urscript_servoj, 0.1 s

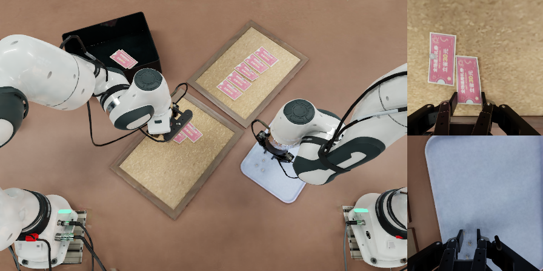R joints 38 9 15 -158 -13 168 110, 205 -204 27, 0 0 -100, -69 -73 0, 29. L joints -45 20 -4 -141 8 162 73, 307 160 16, 1 0 -100, -77 64 -1, 47. Camera -91 12 1038, 34 1 -94, 0 -100 -1
servoj([0.6661, 0.1641, 0.2699, -2.7623, -0.2253, 2.9319, 1.9184]) # right
rq_move(172) # right
servoj([-0.7923, 0.3552, -0.0698, -2.4575, 0.1355, 2.8210, 1.2750]) # left
rq_move(122) # left

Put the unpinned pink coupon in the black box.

servoj([0.6445, 0.1128, 0.3182, -2.7523, -0.1442, 2.8732, 1.8660]) # right
rq_move(173) # right
servoj([-0.7803, 0.2967, -0.0841, -2.4722, 0.1188, 2.7759, 1.2899]) # left
rq_move(236) # left
